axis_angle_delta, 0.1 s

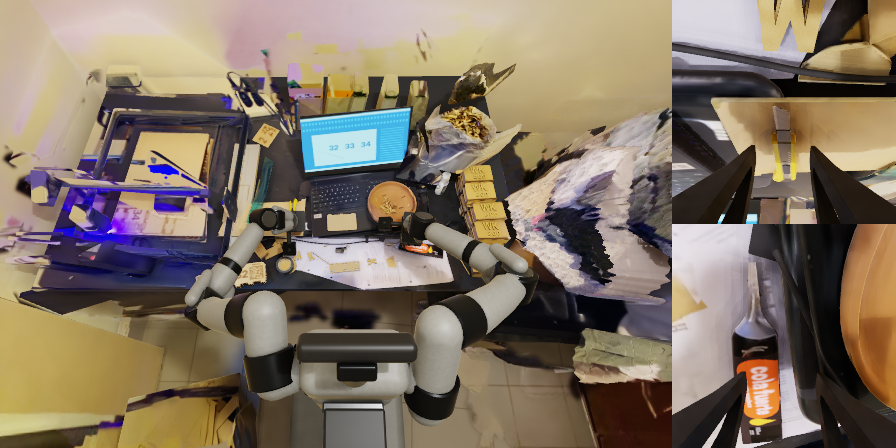R 464 -192 52, 13 1 -99, 98 -12 12, 48. L 514 198 49, 44 2 -90, -4 100 0, 39. Camera -106 21 1218, 47 2 -88, 3 -100 -1

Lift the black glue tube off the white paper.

right position: -0.5 -0.3 -0.2; rotation: -0.33 0.88 -0.34 0.9; gripper: 4.9
left position: 0.0 0.0 0.0; gripper: 4.0
